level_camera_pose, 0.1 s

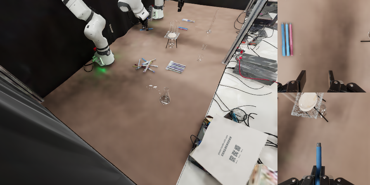R 31 593 1145, 30 90 32, -18 38 -91, 8. L 393 614 1517, -13 97 -22, -52 -26 -81, 43. Camera 840, -7 81 59, 100 8 0
R508648536530590532482538409008 L598653629487597478448474419043

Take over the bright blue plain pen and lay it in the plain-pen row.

R523645553543576550468564430000 L584643615477591464451458424044
